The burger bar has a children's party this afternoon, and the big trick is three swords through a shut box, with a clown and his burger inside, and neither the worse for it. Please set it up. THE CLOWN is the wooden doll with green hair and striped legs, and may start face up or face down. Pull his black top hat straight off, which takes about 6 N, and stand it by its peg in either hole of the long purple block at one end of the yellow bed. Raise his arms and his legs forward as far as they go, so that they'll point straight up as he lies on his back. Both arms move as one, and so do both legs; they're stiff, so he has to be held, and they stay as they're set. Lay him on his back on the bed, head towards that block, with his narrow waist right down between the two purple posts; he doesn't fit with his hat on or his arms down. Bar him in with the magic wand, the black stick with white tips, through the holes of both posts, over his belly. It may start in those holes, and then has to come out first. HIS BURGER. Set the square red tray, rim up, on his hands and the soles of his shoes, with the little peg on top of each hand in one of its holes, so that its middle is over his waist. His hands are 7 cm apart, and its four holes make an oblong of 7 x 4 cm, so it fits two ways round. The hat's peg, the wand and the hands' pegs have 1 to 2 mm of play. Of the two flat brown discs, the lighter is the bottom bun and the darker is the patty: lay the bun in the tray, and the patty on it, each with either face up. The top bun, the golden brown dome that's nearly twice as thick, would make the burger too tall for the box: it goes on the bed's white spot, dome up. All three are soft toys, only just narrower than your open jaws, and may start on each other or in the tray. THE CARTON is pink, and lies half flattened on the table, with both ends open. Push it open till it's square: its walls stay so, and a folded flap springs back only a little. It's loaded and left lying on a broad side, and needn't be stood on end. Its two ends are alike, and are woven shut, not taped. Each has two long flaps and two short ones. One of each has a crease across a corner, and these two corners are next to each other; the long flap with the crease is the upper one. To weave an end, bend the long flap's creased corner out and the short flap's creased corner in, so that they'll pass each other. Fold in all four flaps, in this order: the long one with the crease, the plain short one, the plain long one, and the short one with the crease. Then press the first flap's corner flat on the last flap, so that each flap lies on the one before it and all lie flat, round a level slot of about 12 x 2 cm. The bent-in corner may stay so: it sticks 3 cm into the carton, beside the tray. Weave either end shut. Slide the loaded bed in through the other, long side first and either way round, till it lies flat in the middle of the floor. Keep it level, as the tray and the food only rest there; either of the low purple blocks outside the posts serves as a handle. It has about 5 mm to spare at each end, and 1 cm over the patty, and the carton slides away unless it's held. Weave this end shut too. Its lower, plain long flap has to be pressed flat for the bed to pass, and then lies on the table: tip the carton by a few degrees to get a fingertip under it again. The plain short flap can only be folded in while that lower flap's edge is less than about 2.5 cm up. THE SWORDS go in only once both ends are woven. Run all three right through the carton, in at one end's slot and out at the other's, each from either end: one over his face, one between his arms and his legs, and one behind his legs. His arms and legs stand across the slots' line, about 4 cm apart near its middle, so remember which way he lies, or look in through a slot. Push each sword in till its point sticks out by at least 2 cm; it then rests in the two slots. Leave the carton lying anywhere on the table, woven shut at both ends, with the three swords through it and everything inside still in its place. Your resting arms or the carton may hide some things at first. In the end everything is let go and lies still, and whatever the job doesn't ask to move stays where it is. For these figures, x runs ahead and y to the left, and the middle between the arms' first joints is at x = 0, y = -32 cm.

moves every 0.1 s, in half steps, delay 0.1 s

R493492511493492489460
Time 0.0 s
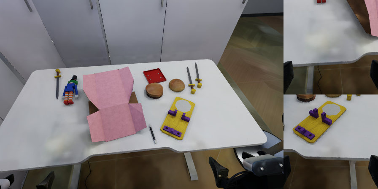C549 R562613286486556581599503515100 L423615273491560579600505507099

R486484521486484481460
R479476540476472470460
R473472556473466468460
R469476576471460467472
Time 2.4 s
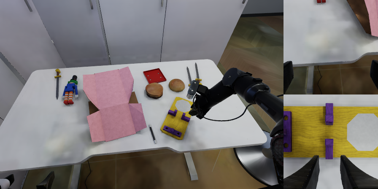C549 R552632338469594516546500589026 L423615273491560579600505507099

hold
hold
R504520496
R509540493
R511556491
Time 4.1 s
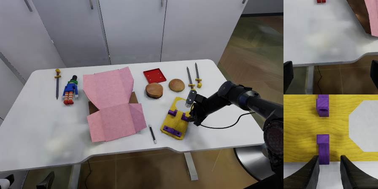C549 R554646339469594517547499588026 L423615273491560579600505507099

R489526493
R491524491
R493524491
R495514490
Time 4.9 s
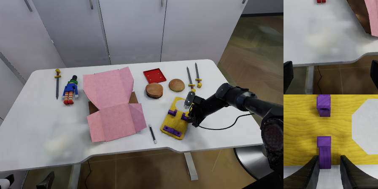C549 R553649339469594517547500588026 L423615273491560579600505507099

R496504496
hold
hold
R500500500500500500473
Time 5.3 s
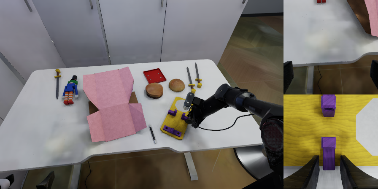C549 R552649338469594516546500589026 L423615273491560579600505507099

R500500500500500500473
R500500500500500500487
R500500500500500500487
R500500500500500500487
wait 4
R502484500
R502466500500502500490
R509448507500516500490
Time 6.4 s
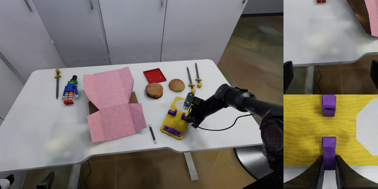C549 R552649338469594516547501588014 L423615273491560579600505507099

R519432514502528500490
R532432525504544500490
R544438530504556500490
R551454534504564500490
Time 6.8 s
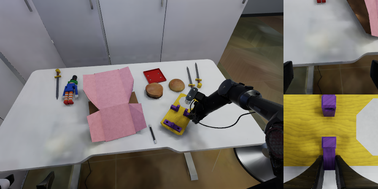C549 R555642340473594520563502577014 L423615273491560579600505507099

R553466535504566498490
R553474537506568499490
R557474543508568497490
R558474545510570497490
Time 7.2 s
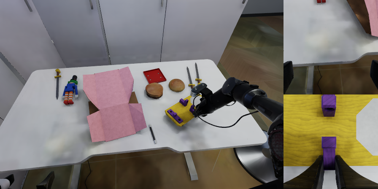C549 R561641342480595524584504554014 L423615273491560579600505507099

R558474545510570497490
R558476545510570497490
R558478547510568497490
R558480547508568497490
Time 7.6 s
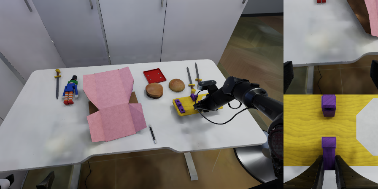C549 R568640347491595530598503518014 L423615273491560579600505507099

R558478545508568497490
R558478545508568497490
R556478545510568497490
R555478543508566497490
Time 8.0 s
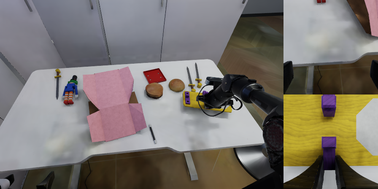C549 R577641353506595530597502476014 L423615273491560579600505507099

R555480539506566497490
R555480537506566497490
R555480535504568496490
R555484533504568496490
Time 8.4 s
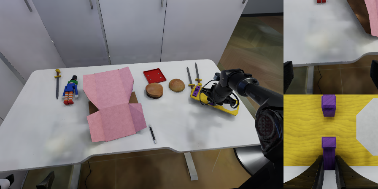C549 R584641357516595527584501446014 L423615273491560579600505507099

R555490533504568496490
R552504528504560494490
R548512526504554494490
R540512519504540494490
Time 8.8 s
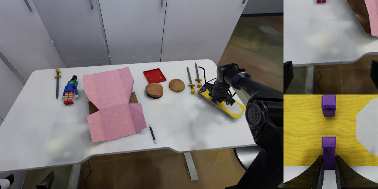C549 R591645362525595518557500418014 L423615273491560579600505507099

R533506515504528494490
R527502510504516494490
R523498510504508494490
R521502510504506494490
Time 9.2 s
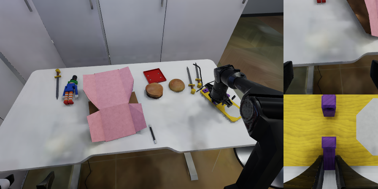C549 R593648363527595515548500412014 L423615273491560579600505507099

R519508508504504496490
R517506507504502496490
R515506507
R514506505
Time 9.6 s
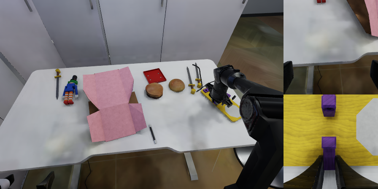C549 R593648363529595515547500412014 L423615273491560579600505507099

R514504505
R514504505
R514504505
R514504505
R510504503
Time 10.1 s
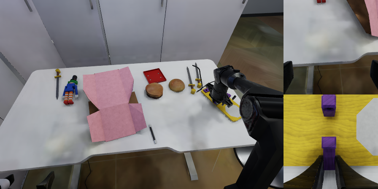C549 R594649364529594516547501412014 L423615273491560579600505507099

R506502501
hold
hold
R500500500498502500514
R500500500498502500513
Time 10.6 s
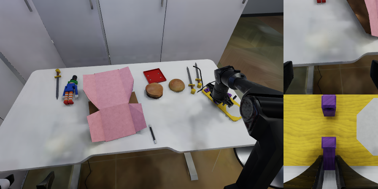C549 R595649364530594517547501412015 L423615273491560579600505507099

R500500498498502500510
R498492500
R498492498
R498494498
R498494500
R498494502
R498496500
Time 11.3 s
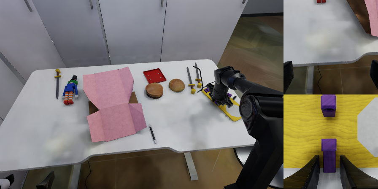C549 R596650364530594516546501411025 L423615273491560579600505507099

R498498498
hold
hold
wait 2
R492476495502500500540
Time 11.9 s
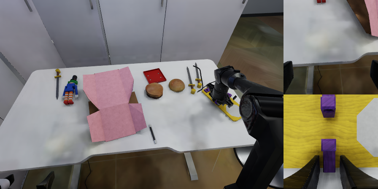C549 R596649364530594516546501411025 L423615273491560579600505507099

R485456493502500500540
R475438492502498500540
R466430497502494500540
R440440519506480499528
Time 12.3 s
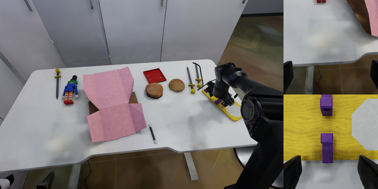C549 R594644363531594516546500411080 L423615273491560579600505507099

R417452535506468497511
R385464558511452493500
R367470573513442491500
R361476583513436489500
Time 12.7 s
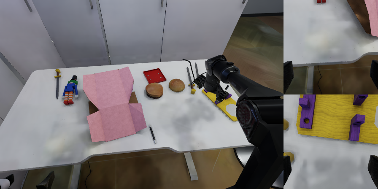C549 R579636369529593525561502421099 L423615273491560579600505507099

R360482586513434487500
R372484584513440487500
R383482576513444489500
R411486561511456491500
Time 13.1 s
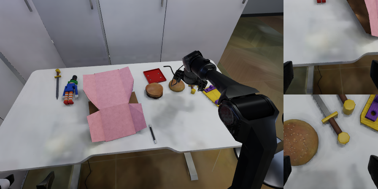C549 R554633383522589540586501449099 L423615273491560579600505507099

R434488549509466493500
R463494531506480497500
R482496519504488498500
R493498511504494500500
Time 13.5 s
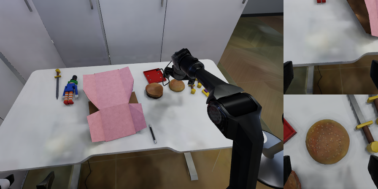C549 R546632388519587545592500461099 L423615273491560579600505507099

R495498510
R495498510
R495498510
R495498508
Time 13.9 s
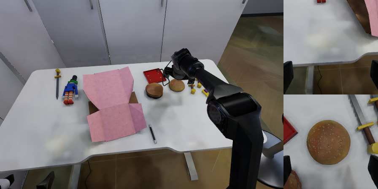C549 R546632388518587546593500462099 L423615273491560579600505507099

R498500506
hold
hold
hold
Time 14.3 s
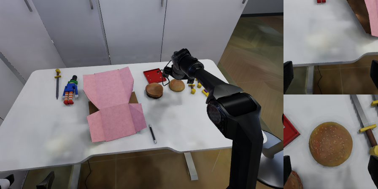C549 R546632389518587547593500463099 L423615273491560579600505507099

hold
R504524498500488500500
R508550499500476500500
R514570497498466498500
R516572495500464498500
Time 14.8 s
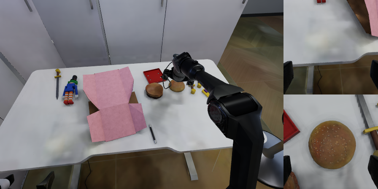C549 R546637389514587548596500471099 L423615273491560579600505507099

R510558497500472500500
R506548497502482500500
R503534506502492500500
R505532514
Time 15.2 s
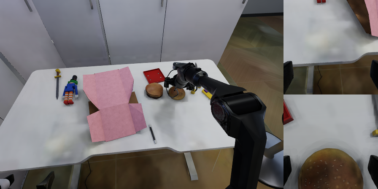C549 R547647389507586550599500486099 L423615273491560579600505507099

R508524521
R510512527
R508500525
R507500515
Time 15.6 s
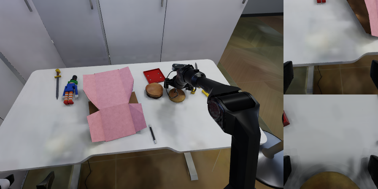C549 R548650393507586550599500487099 L423615273491560579600505507099

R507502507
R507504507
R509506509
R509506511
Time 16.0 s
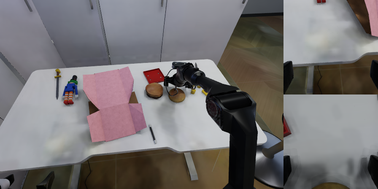C549 R548650396506586551599500487099 L423615273491560579600505507099

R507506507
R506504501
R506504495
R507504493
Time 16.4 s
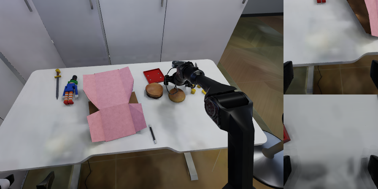C549 R548650398506586551599500487099 L423615273491560579600505507099

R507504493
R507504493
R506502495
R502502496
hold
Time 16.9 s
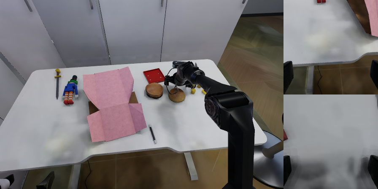C549 R549651397507587549599500486099 L423615273491560579600505507099

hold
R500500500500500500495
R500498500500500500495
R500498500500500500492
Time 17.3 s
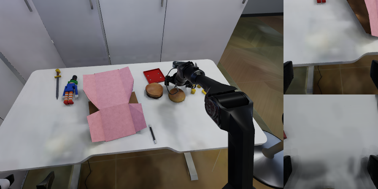C549 R549651397507587549599500486096 L423615273491560579600505507099

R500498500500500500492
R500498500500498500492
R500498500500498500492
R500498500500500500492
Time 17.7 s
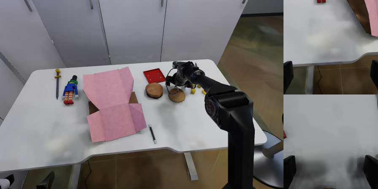C549 R549651397507587549599500487085 L423615273491560579600505507099

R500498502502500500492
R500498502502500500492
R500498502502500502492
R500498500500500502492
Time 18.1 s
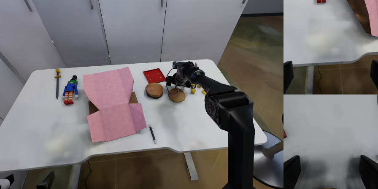C549 R549651397507587549599500487073 L423615273491560579600505507099

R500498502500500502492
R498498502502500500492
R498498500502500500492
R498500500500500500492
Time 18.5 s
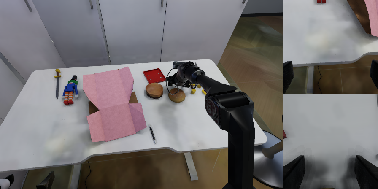C549 R549651397506587549599500487060 L423615273491560579600505507099

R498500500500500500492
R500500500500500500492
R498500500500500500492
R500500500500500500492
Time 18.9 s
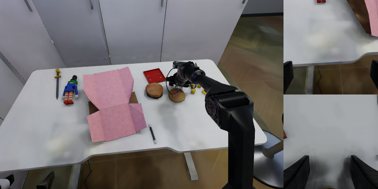C549 R549651397506587549599500487048 L423615273491560579600505507099

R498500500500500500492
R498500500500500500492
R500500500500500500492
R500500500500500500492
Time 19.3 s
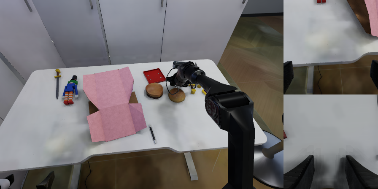C549 R549651397506587549599501487036 L423615273491560579600505507099

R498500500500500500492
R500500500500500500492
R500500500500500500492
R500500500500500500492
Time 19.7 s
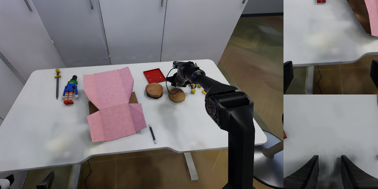C549 R549651397506587549599501487025 L423615273491560579600505507099

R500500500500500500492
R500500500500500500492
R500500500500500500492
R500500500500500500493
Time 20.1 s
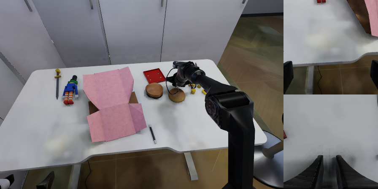C549 R549651397506587549599501487013 L423615273491560579600505507099

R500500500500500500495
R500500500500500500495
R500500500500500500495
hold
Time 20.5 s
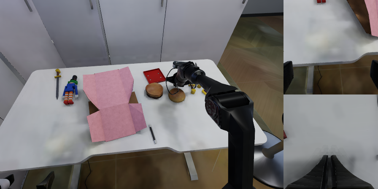C549 R549651397506587549599501487002 L423615273491560579600505507099

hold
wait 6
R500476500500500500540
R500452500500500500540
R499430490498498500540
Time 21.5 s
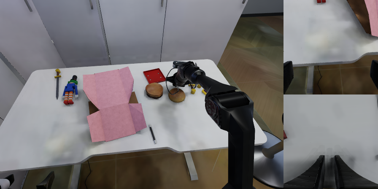C549 R549650397506587549599500486022 L423615273491560579600505507099

R498418478496496500540
R494434451490488499540
R490452429484484499538
R489470421482482500522
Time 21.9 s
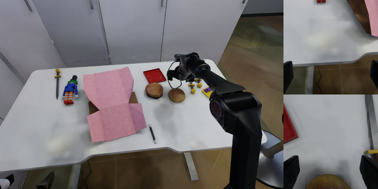C549 R548636393504588548600500491091 L423615273491560579600505507099

R488486423480484500508
R490492433482484500500
R491496441484488499500
R494496451488490499500
